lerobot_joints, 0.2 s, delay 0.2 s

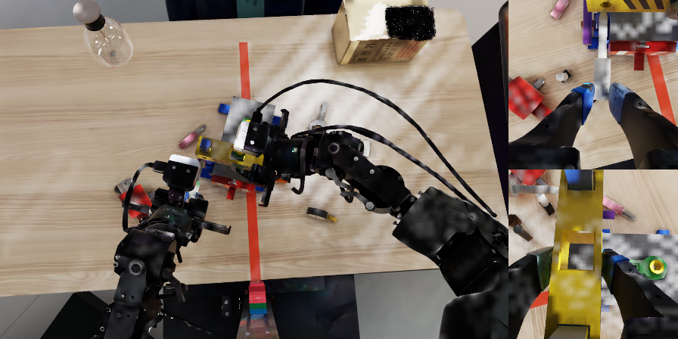R joints 44 32 -70 76 42 30 -20, 318 17 129, 21 73 -65, 96 -28 -1, 34. L joints 10 -13 15 122 -7 3 75, 250 100 139, 50 -14 -85, -29 -96 -2, 13. Camera 154 1 750, 22 -2 -98, -5 -100 1
{"right_j1.pos": 43.7, "right_j2.pos": 31.5, "right_j3.pos": -70.5, "right_j4.pos": 75.6, "right_j5.pos": 41.8, "right_j6.pos": 29.8, "right_j7.pos": -19.8, "right_grip.pos": 36, "left_j1.pos": 10.3, "left_j2.pos": -12.9, "left_j3.pos": 15.3, "left_j4.pos": 121.5, "left_j5.pos": -6.8, "left_j6.pos": 2.9, "left_j7.pos": 75.2, "left_grip.pos": 14}

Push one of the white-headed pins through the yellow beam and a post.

{"right_j1.pos": 43.7, "right_j2.pos": 31.5, "right_j3.pos": -70.5, "right_j4.pos": 75.6, "right_j5.pos": 41.8, "right_j6.pos": 29.8, "right_j7.pos": -19.8, "right_grip.pos": 0, "left_j1.pos": 7.2, "left_j2.pos": -12.5, "left_j3.pos": 16.6, "left_j4.pos": 119.3, "left_j5.pos": -7.2, "left_j6.pos": 3.7, "left_j7.pos": 75.8, "left_grip.pos": 0}
